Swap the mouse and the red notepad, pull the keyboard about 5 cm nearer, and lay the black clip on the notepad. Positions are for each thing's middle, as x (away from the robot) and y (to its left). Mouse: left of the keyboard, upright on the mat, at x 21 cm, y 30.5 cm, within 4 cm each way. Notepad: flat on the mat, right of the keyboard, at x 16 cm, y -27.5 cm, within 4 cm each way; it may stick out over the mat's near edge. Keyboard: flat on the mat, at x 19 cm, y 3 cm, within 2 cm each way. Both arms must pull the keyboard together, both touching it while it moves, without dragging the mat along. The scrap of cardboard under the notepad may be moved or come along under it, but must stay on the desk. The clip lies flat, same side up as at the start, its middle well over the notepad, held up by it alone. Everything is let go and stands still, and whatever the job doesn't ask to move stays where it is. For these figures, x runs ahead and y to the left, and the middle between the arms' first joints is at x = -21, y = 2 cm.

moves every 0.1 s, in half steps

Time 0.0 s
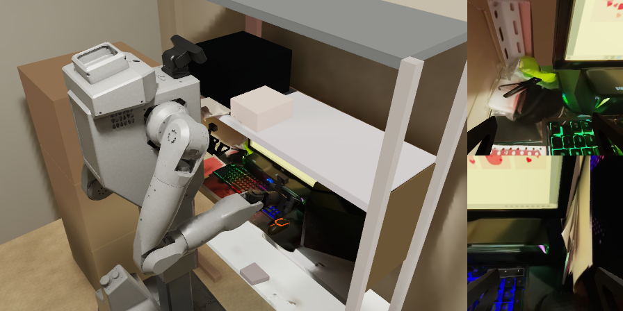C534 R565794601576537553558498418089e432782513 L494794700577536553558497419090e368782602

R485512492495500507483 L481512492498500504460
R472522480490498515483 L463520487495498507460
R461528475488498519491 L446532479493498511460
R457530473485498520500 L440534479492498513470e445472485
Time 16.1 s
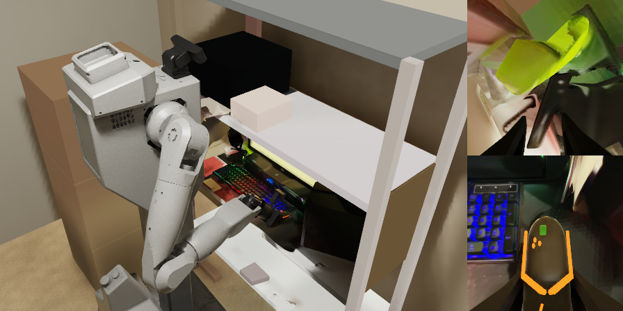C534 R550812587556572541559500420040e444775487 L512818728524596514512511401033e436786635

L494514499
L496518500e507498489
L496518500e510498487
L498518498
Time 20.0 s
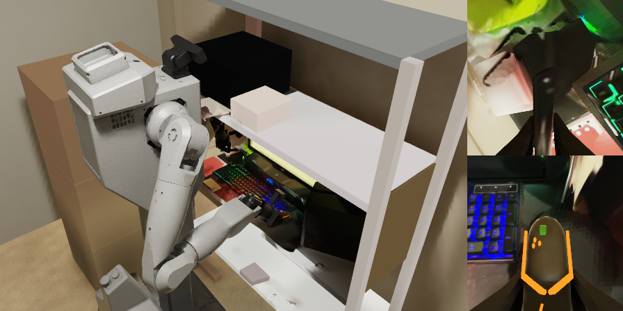C534 R550812587556572541559500420040e444775487 L497814715532592521505520402018e417790619

L441508475505510507500
L448510461503510504500
L455500454504512502500e424500481
L470506468500506502500e438500498
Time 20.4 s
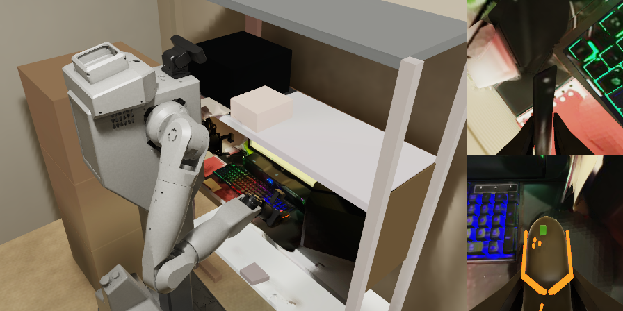C534 R550812587556572541559500420040e444775487 L488816708531593520498522402018e406791615

L468506482
L469500490502502502500
L476496481
L480500479
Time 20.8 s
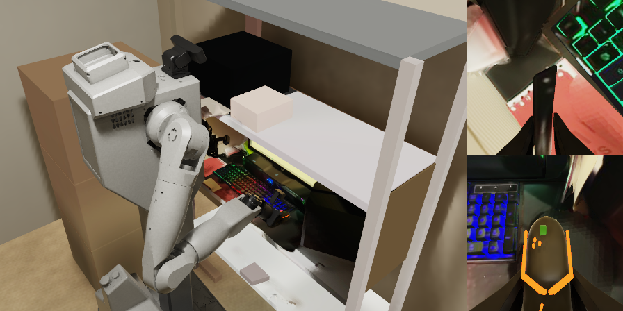C534 R550812587556572541559500420040e444775487 L482816706530593521497523403018e399790614

L484504482
L488500484e472498497
L490498487e472498499
L485498488502502500500
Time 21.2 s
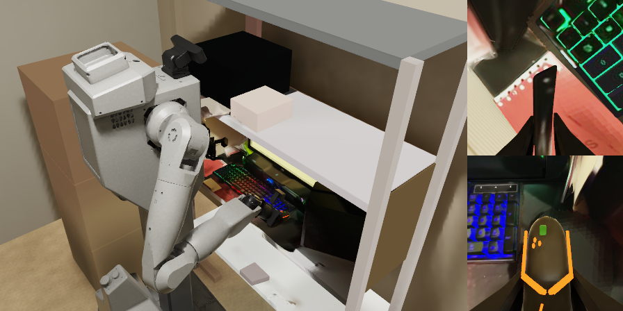C534 R550812587556572541559500420040e444775487 L480817703531593521497523403018e395790612

L485500492
L489500489
L495498493
L500496496
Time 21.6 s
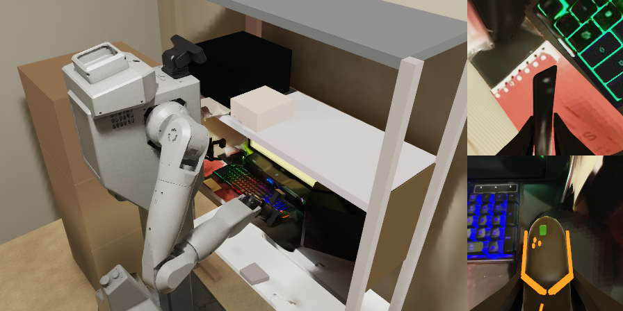C534 R550812587556572541559500420040e444775487 L478818702530593522497524403018e392789610

L502496498
L502496498
L502496498
L500496498
L500496498
hold
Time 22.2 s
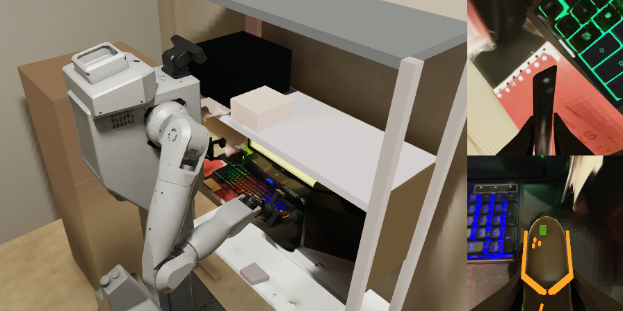C534 R550812587556572541559500420040e444775487 L478817702530593522497524403018e392789610

hold
hold
L498510498496498503500
L495522495491496507500
L494526497493496507500
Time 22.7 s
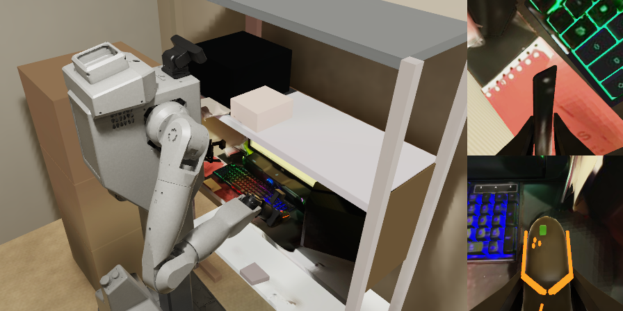C534 R550812587556572541559500420040e444775487 L477820701528594518497520402018e392789610

L496522500497496506500
L498516500
L500512502
L500508502500500500516
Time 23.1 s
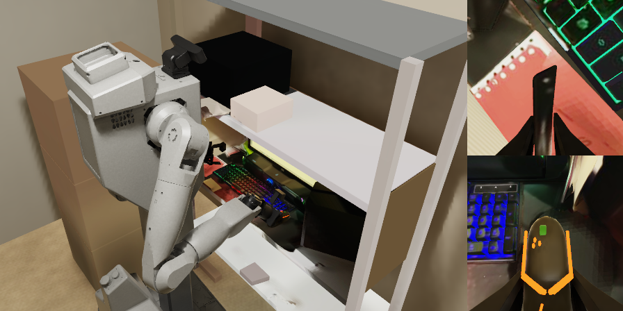C534 R550812587556572541559500420040e444775487 L477823701526595518498519402021e393789610

L500502502500500500516
L500500500500500500510
hold
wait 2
L500486502
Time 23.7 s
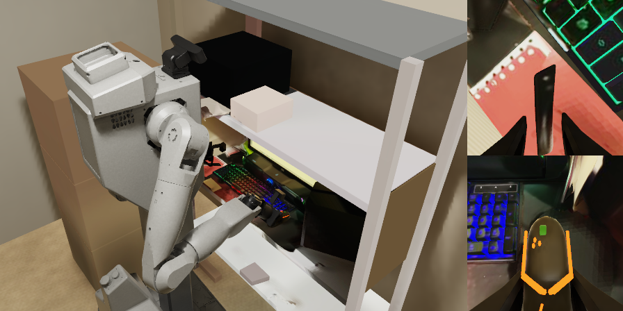C534 R550812587556572541559500420040e444775487 L477823701526595517498519402033e393789611

L502470502
L517462512504502498500
L529464524509504495500
L543474531509504493495
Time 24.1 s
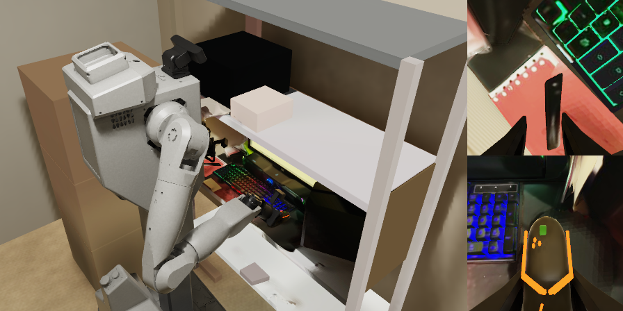C534 R550812587556572541559500420040e444775487 L481817703528594520497521402032e395790613

L545482532509504495495
L543488527506504497491
L530492520506504497491
L522494519506502499491
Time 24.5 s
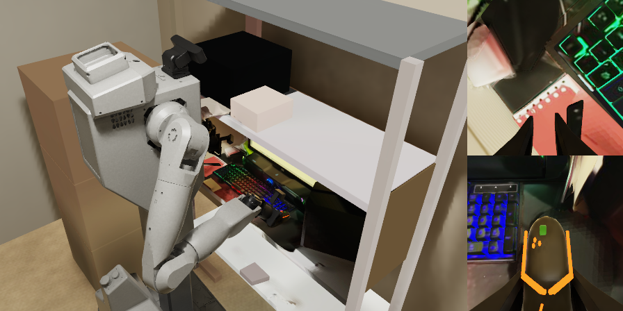C534 R550812587556572541559500420040e444775487 L488814708531592523496526404019e400791617

L518496514504502498491
L517500512502502498492
L515498512502502498494
L515496510502502498495
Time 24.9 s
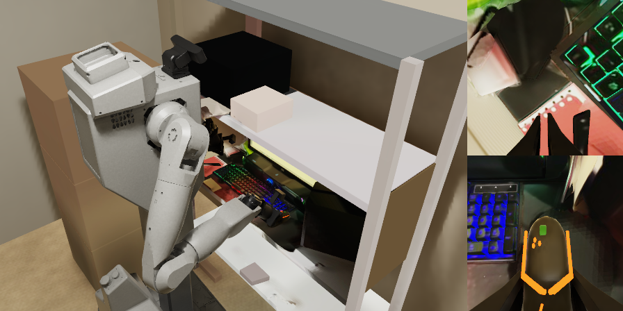C534 R550812587556572541559500420040e444775487 L491815709532592524495527404007e402791619

L511496509502500500495
L511498509502500500500
L513498510502502498500
L509498509
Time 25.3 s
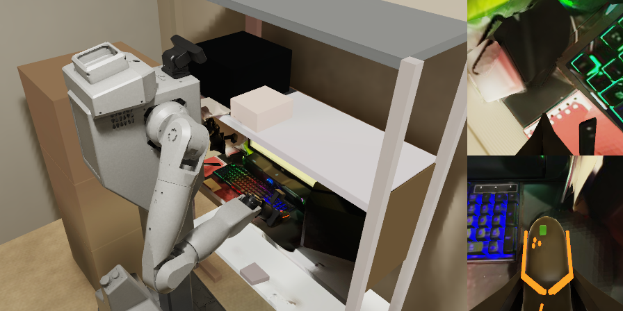C534 R550812587556572541559500420040e444775487 L493814710533591525494528404000e403791620

L505498507
L502500504
hold
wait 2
L506512513
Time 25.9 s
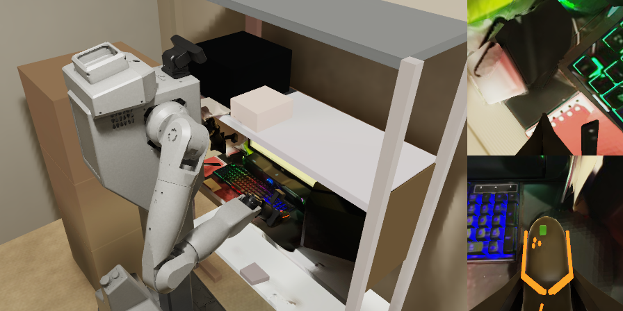C534 R550812587556572541559500420040e444775487 L494815711533591525494528404000e404791621

L511526524
L513538524
L510538519
L505532507
